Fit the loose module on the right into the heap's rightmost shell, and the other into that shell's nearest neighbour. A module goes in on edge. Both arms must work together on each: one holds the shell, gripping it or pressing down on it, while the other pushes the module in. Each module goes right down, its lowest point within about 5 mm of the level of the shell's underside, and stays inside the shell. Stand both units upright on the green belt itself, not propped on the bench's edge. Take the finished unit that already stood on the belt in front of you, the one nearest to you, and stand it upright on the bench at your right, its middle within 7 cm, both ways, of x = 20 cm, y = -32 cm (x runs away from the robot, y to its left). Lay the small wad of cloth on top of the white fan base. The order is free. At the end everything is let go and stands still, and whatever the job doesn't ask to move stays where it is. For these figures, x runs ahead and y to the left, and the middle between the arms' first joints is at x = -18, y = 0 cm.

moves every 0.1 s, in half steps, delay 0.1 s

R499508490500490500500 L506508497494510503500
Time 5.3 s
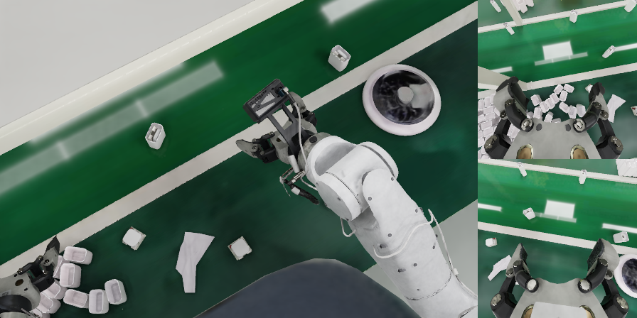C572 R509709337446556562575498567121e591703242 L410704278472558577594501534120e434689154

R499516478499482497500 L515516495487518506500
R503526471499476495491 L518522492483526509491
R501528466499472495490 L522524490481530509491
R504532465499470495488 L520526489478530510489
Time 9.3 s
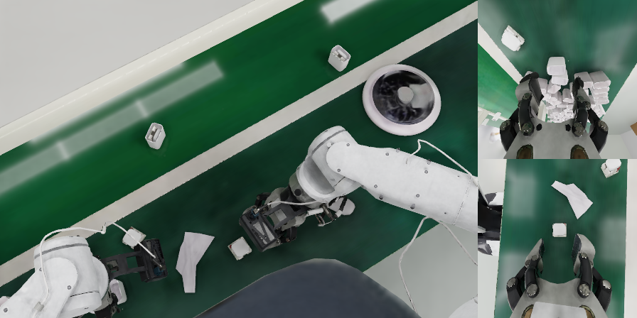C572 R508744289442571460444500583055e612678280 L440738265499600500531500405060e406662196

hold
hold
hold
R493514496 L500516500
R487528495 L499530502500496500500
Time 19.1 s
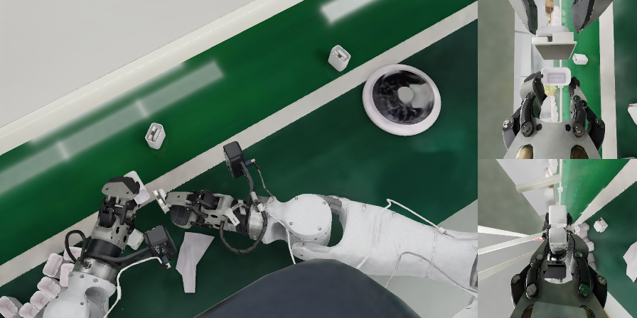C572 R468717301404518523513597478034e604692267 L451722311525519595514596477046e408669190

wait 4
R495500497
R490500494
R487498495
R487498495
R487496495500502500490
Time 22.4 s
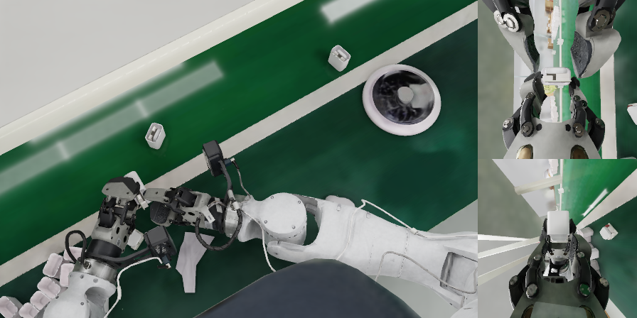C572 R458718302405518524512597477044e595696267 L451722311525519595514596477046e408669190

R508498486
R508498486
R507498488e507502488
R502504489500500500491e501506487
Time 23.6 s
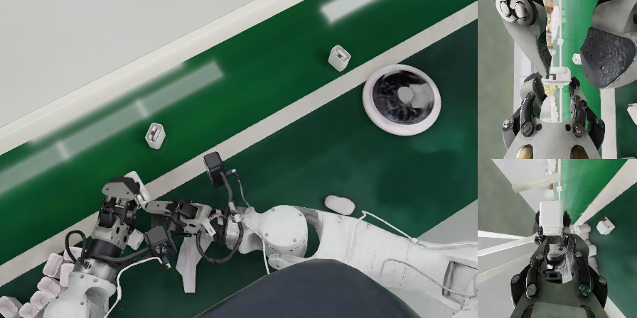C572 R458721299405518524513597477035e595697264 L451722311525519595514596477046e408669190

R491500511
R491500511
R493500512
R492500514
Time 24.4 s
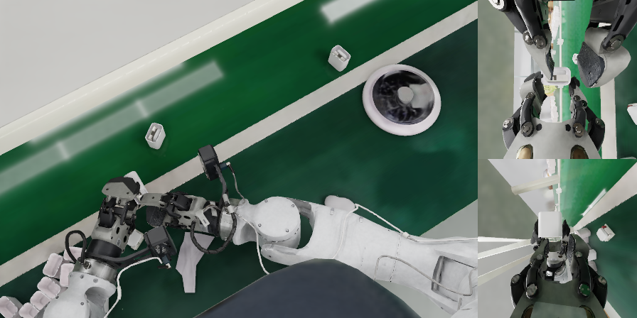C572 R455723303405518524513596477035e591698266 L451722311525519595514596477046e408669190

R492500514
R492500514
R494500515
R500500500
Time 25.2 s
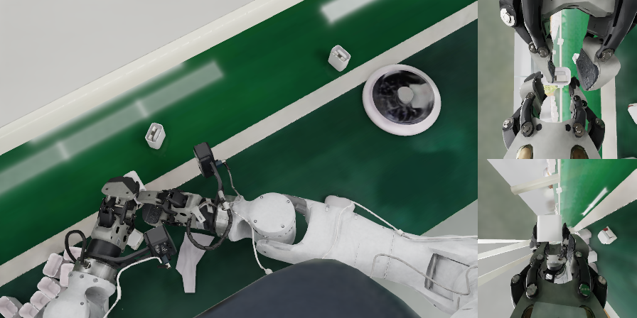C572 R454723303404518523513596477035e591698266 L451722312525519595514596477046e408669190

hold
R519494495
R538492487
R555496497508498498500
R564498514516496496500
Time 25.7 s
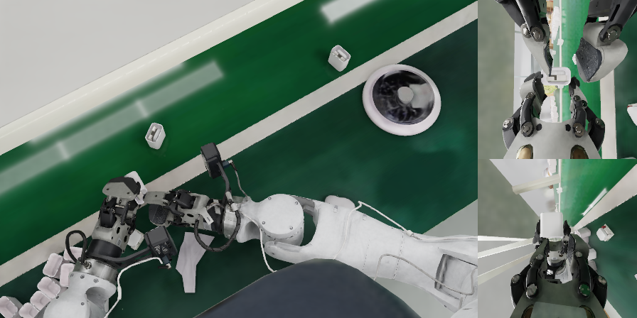C572 R461722303404517523513597481035e597695267 L451722311526519595514596477046e408669190

R567500528525496494500 L493508505495494493490
R566500529526496492500 L486516508487490486490
R558502524530494492500 L481520512484486479490
R549500519536492491500e535476504 L479520516482484475490
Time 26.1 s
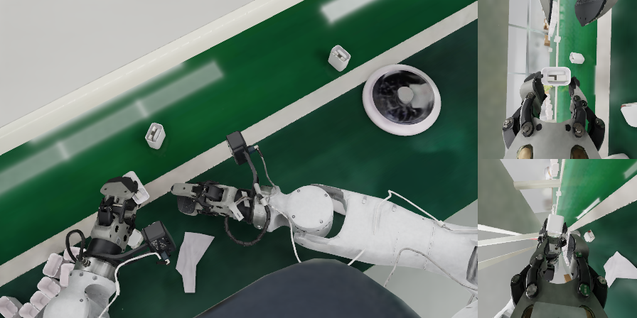C572 R472721309404517523518598499035e605690269 L449725313521524595525593471046e409670190

R538502511537492489500e528482500 L480524514481484473490
R530500508536494491500 L480522514481482473490
R525500505537494492500 L480522514480482474490
R522500501537492492500 L481520517480484474490
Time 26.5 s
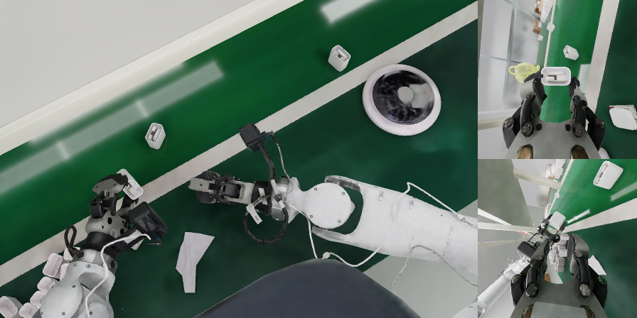C572 R479721311404517523524592531035e611685271 L445731315515535592549579462046e411672191

R520500498536492491500 L479522516481482473490
R517500498536492491500 L478522515481482473490
R515498497536492491500 L479524513478484473490
R515498497536492491500 L477522516480482474490
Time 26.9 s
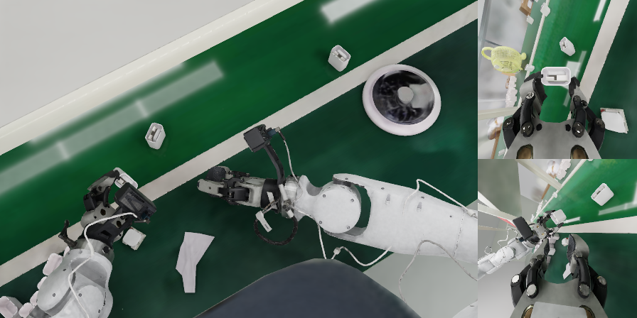C572 R483722312404518523528579555035e614682272 L440737317512547588568561458046e412673194

R514496496537492492500 L477520516480482474490
R513498498537492492500 L479520516481482473490
R512498495536492491500 L477520516481482473490
R512498495537492489500 L478522517480484474490
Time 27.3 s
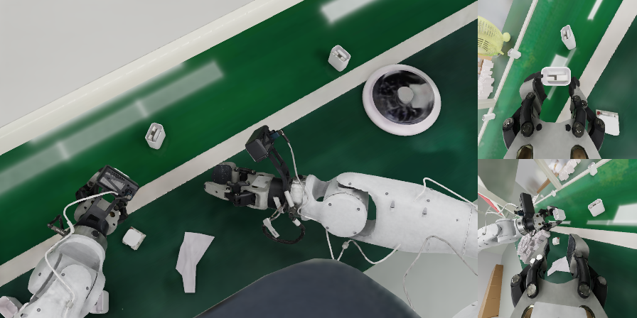C572 R486721312404518523529558576035e616679273 L437742320512557581583539460046e415674197

R511498497538492490500 L477522516480484474490
R511498497537492492500 L477518516480482474490
R511498497537494492500 L477520516480482474490
R511498497536494491500 L478520517481482473490e525510529
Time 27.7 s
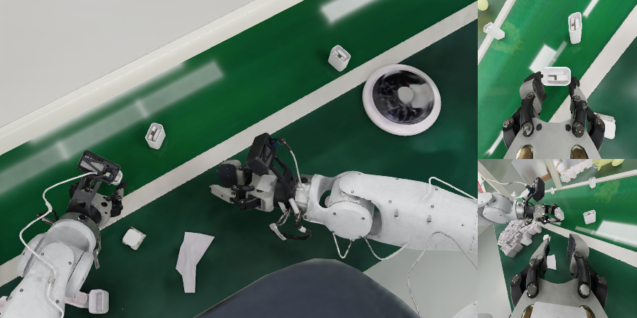C572 R489721312405518524528533590035e618676274 L433747322515566573593517467046e418676202

R512498495532492493500 L477524516484484477490e527510530
R509498496526494495500 L481526512486486480490
R508500498522496494500 L486524508487488486490
R504498498514496496500 L490510508493492491490
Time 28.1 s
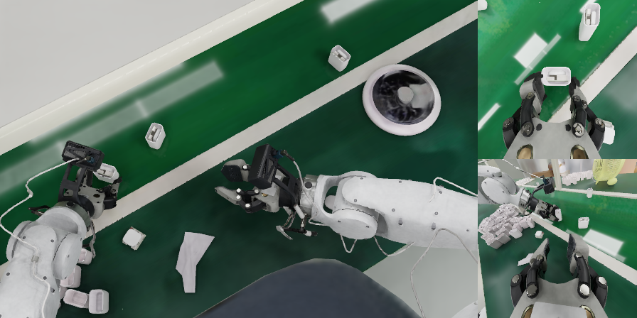C572 R490721312404518523526515595035e619675275 L430752324517571568597502474046e422677207

R502498497511498497500 L494508506
R502498497511498497500e504502493 L496512502
R503500495511496497500 L499512502
R505500496511498497500 L501512503
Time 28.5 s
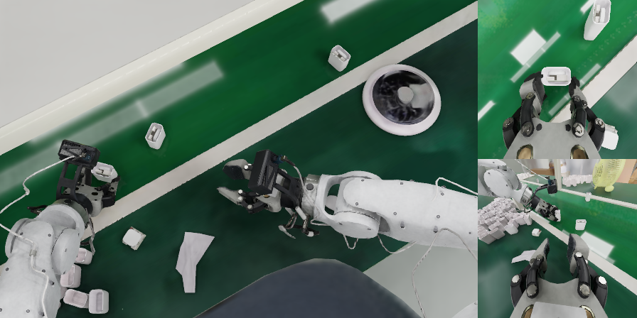C572 R491721312404518523525507597035e620674275 L430754324517571568597501475046e424677209

R504500498511498497500 L500514500
R505500496511498497500 L500514500
R502500497508498498500 L500508500
R501502494 L502504501
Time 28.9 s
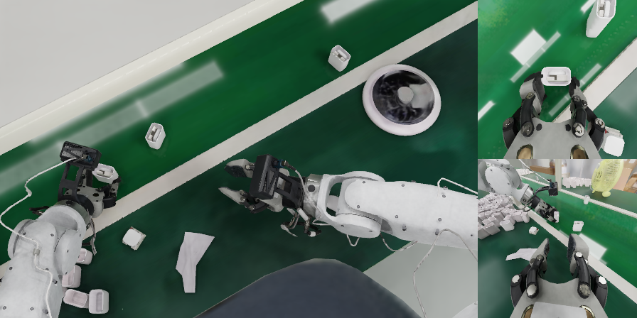C572 R492721312404518524524499597035e620674275 L430757324517571568597501475046e425677210

R500502496
R500502496
R500502496
R500502496
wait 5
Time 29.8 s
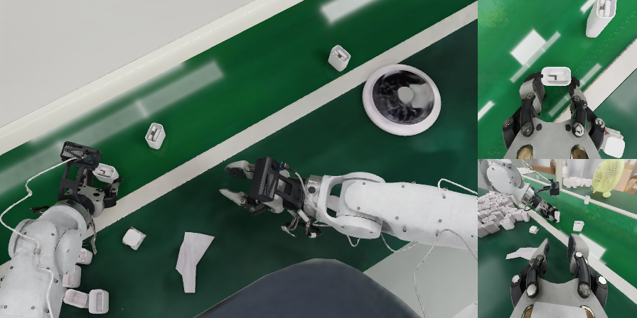C572 R492721311404518523523499597035e620674275 L430757324517571568597501475046e425677210

R490506494498502496500 L500500500499500497517
R478512487495504493500 L500500500499500497517
R465512480494506490500 L495478485500500500513
R459512478495506488500 L491454472
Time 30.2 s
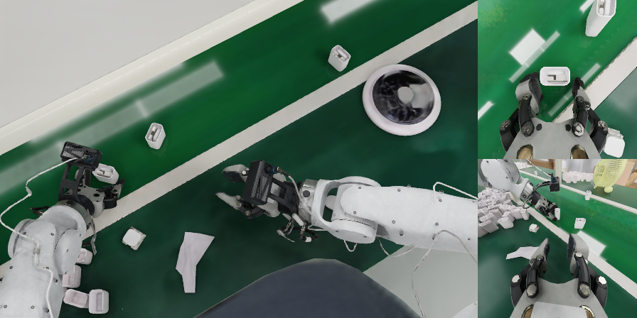C572 R489724310407525526527500596035e618676274 L430756323518572567597500475061e423677208

R459512476494506490505 L485444459500502500500
R461510479494506490505 L486444452497506501500
R471506486495504493500 L486460464499506502500
R470506485495504493500 L483470462497512505500
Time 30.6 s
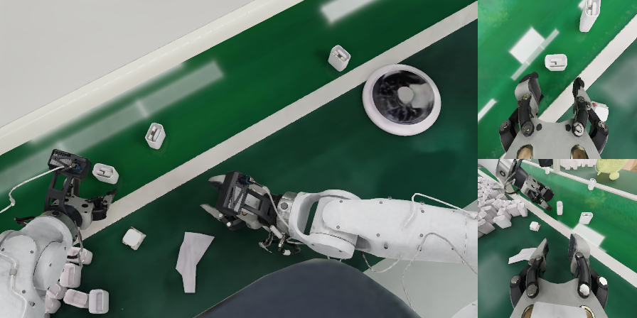C572 R482727305410533529531501595039e613682274 L427746315518573566596501472061e415674198

R464514482494506490500 L480478447492518509500
R457512475494506490500 L470476441491520511500
R456512476495506488500 L473476440491522511500
R456512476494506487506 L473478440493522512500
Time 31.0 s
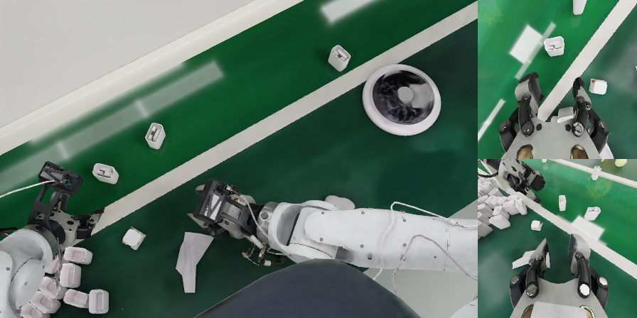C572 R476732302415543532536502593039e606687273 L423742303522578558591505458061e409669191

R456512476494508487506 L473478440493522512500
R455514478495508488505e444534488 L473480440490522513500
R456516476493506489500 L470478441490522513500
R458516477493508489500 L472478442491522511500
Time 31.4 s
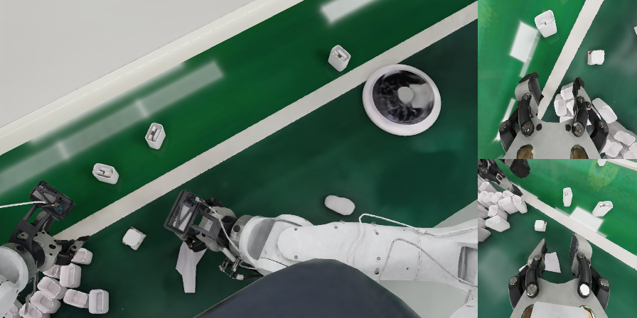C572 R467736296423554535542502591046e594694272 L417738289524585548581510442061e404662183

R457516479495508488500 L470478441493520512500e485476463
R456516476494506487505 L471478439493520512500e487476462
R458516477494506487505 L474480438491522511500
R472506488498504492500 L482488464493512508500
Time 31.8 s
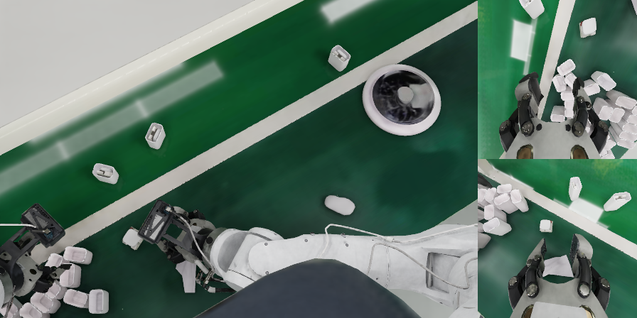C572 R461740292430562536547502588050e585697271 L412735278524589539571512431061e401658177

R475506488497502494500 L484486472496510507500
R476510490496504491500 L486486464496514507500
R472508488498504492500 L480486463496514507500
R481502493 L491490481498508503500
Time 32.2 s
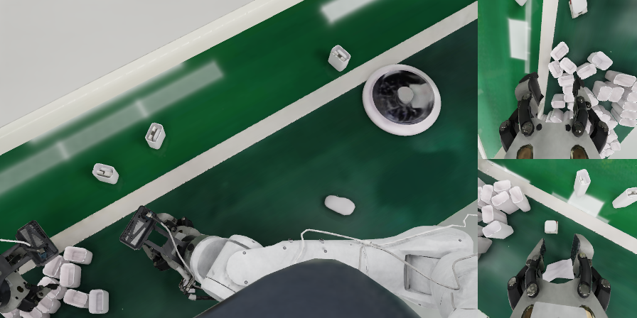C572 R456742290435566536549501587050e577699270 L409733271522591534564513424061e400654174

R485504494498502496500 L492490486498506503500
R487506495 L492492482496506502500e491474495
R484502495499502497500 L488492481498506503500e491472495
R489502496499502497500 L490492485498506503500
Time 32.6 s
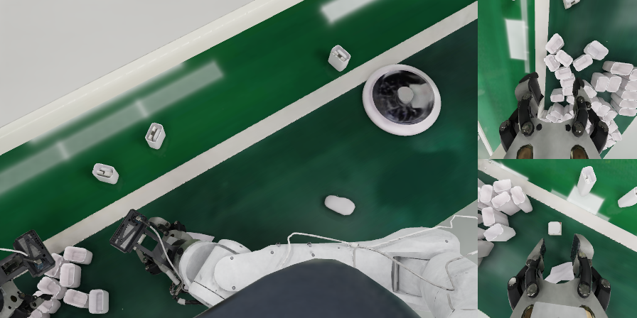C572 R454743288437568537550501586050e573699270 L407732268522592531560513421061e399651172

R489500496499502497500 L494492487
R489502498 L494494490499504502500
R488502497499502497500 L493494489498504503500
R490502497 L495492488498504503500
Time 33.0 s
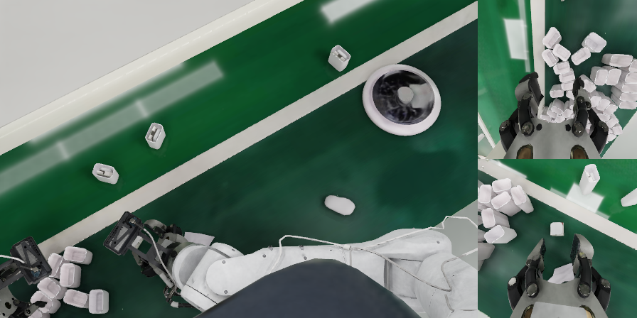C572 R452744287439570537552500586050e570699270 L406731265521593529558513419061e398648171

R492500498499500497500 L496494491e494480499
R496500500 L498496496e495484501
R496496502e496504491 L497496501
R496498502e499504490 L499496502
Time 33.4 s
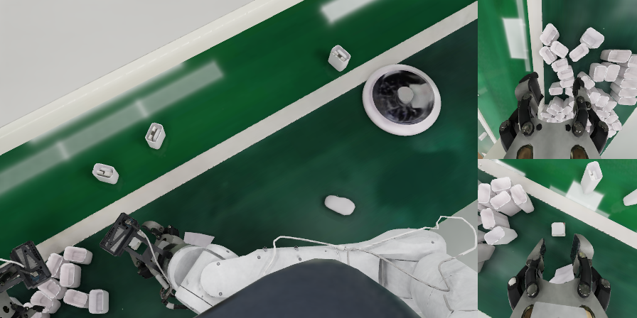C572 R452744287439570537551499586050e569699269 L406731264520594529557513419061e398647171

hold
hold
hold
hold
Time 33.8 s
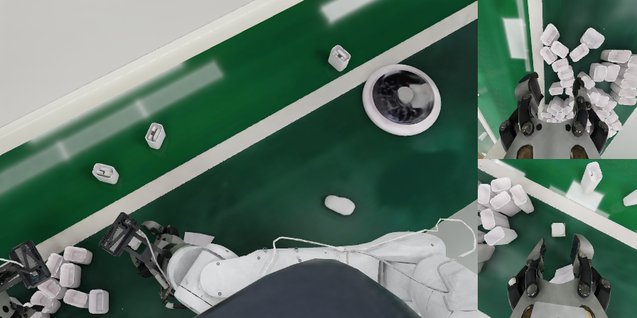C572 R451744287439571537552500586050e569700269 L406730264520594529557513419061e398647171

hold
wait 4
R495514504
R489528507
R486538508
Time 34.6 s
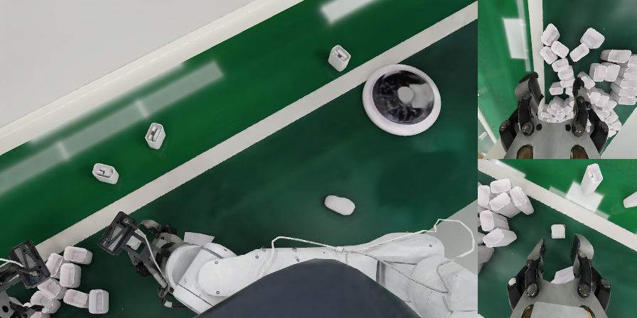C572 R450746288439570537552499586050e567700268 L406730264520593529557513419061e398647171

R484542507497498501500
R486538508
R490534508
R494518503500500500470
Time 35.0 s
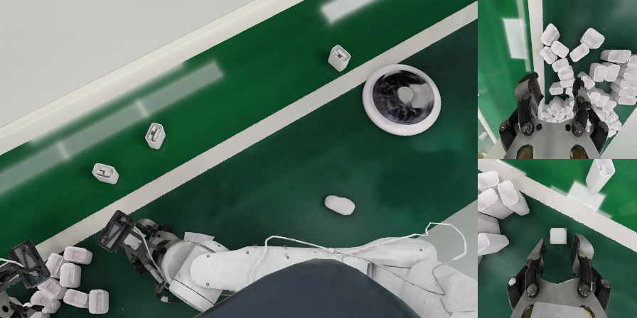C572 R447753290439570536551500586050e565700267 L406730264520593529557513419061e398647171

R499506502500500500470
R500500500500500500480
R500500500500500500486
R500500500500500500486
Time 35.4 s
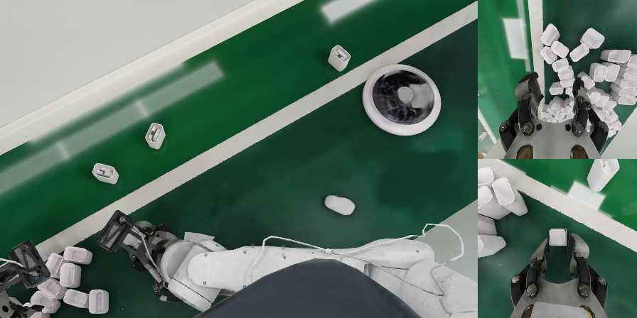C572 R447754290439571536551500586035e565700267 L406730264520593529557513419061e398647171

R500500500500500500486
R505482496
R511464493
R514444492
R517434491
R509456493
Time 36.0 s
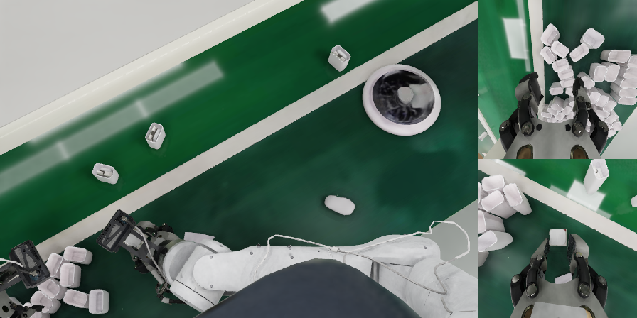C572 R450745288439571536551501586035e567700268 L406730264520593529557513419061e398647171

R501482498
hold
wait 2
R514492508503498506490 L510504499498506503500
R528484516506494510490 L518506497494512506500
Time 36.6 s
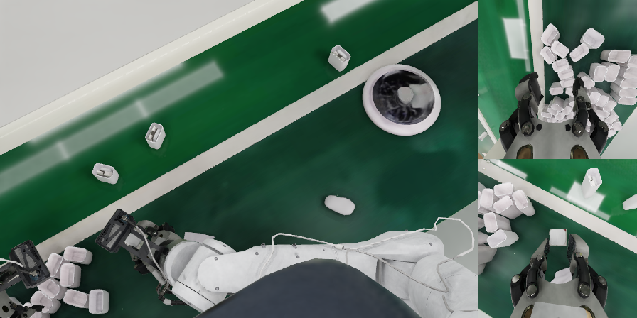C572 R450742289437569536550501587035e571699269 L406730264520594528556513418061e398647171

R544482524505492515490 L533510496493518508500
R548476528508492518490 L535510495492520509500
R555478530508492518490 L538512494491522511500
R554478527508490518490 L537510496491522511500e496490530
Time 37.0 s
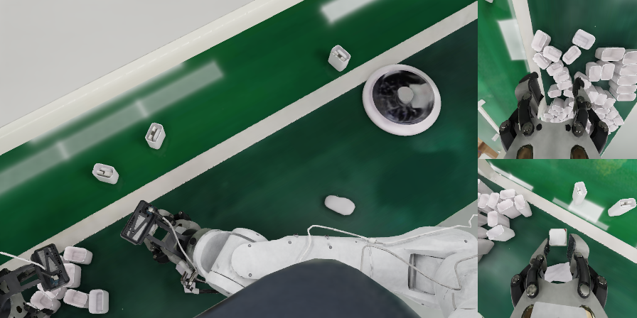C572 R460736294425557534543502590035e586696271 L413733263516597519542511410061e397647176

R555476530508490518490 L538510494492520509500e495486532
R555476530508492518490 L535510495491520511500
R555478530508492518490 L535510495491520511500
R555478530508490518490 L538510494492522509500
